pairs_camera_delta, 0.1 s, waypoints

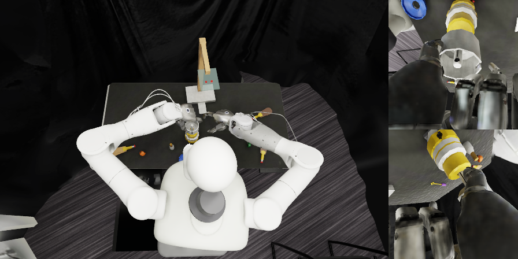R 78 -27 1185, -55 40 73, 26 92 -30, 74, tips -52 -59 203, -48 -145 202, -17 -80 100, 3 -81 93, 21 -87 83. L -21 -27 1127, 1 34 94, 86 -49 17, 69, tips -44 65 201, -45 150 201, -13 80 100, 8 81 93, 26 87 83. Camera 1275, 1 -35 -94

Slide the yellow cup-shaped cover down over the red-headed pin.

R: position x=+0 y=+0 z=+0 rotation rx=+0.1 ry=+0.2 rz=-0.2 grip=+3 thumb thumb_x=+0 thumb_y=-1 thumb_z=+0 index index_x=+0 index_y=+1 index_z=+0 | L: position x=-1 y=+3 z=+8 rotation rx=-0.4 ry=-0.8 rz=+0.5 grip=-44 thumb thumb_x=+0 thumb_y=+0 thumb_z=+0 index index_x=+0 index_y=+0 index_z=+0
